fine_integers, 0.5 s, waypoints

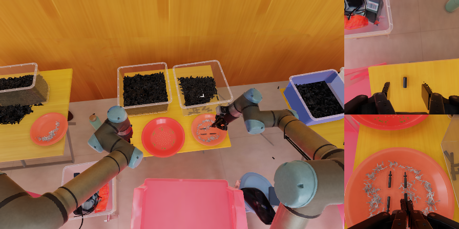R 614 -237 50, 0 42 -91, 100 0 0, 4. L 547 231 51, 0 0 -100, 100 -6 0, 53. Camera 123 31 1129, 47 -3 -88, -7 -100 0
61372,-23722,5006,-19800,-19821,-4311,399,54676,23101,5068,-22838,-21540,-19,5322

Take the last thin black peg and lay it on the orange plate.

61348,-23706,2906,-19799,-19821,-4318,0,54730,23086,2359,-22922,-21429,31,2425
